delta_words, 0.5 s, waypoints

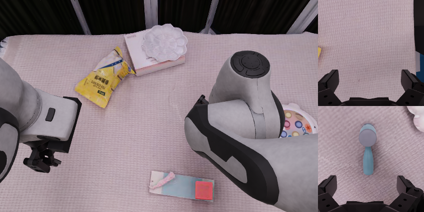R 157 692 239, 0 100 0, 80 0 -59, 85. L -227 519 136, 0 100 0, -13 0 -99, 85. Camera 830, -1 92 39, 100 2 0

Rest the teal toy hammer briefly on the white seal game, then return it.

R up 2 near 2 tipaway 0 open 1
